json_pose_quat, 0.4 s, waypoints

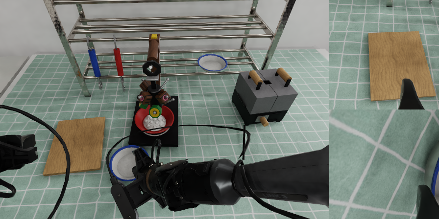R 244 83 33, 49 35 -80, 67 43 60, 21. L 228 292 215, 79 0 -61, 0 -100 0, 34. Camera 0 29 528, 69 -2 -72, -3 -100 -1
{"right": {"position": [0.244, 0.083, 0.033], "rotation": [0.137, 0.449, 0.836, 0.285], "gripper": 0.021}, "left": {"position": [0.228, 0.292, 0.215], "rotation": [0.002, -0.897, 0.002, -0.442], "gripper": 0.034}}

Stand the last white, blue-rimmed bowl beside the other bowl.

{"right": {"position": [0.352, -0.030, 0.089], "rotation": [0.168, 0.615, 0.721, 0.272], "gripper": 0.026}, "left": {"rotation": [0.002, -0.897, 0.001, -0.442], "gripper": 0.035}}
